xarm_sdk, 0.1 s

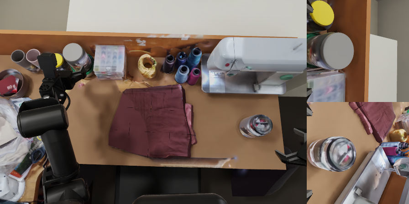R 243 -452 158, 53 55 -65, 73 -69 1, 106. L 511 372 194, 79 0 -62, 0 -100 0, 107. Camera 195 38 993, 22 0 -98, 2 -100 0
right.set_servo_cartesian([243.4, -451.8, 157.6, 179.4, -49.4, 47.0])
right.set_gripper_position(842)
left.set_servo_cartesian([510.7, 372.4, 194.5, -179.9, -52.0, 0.0])
left.set_gripper_position(850)

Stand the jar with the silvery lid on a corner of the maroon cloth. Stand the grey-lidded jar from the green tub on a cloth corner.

right.set_servo_cartesian([259.0, -440.9, 143.8, 179.3, -50.3, 45.8])
right.set_gripper_position(846)
left.set_servo_cartesian([510.8, 372.1, 194.4, -179.8, -52.0, -0.1])
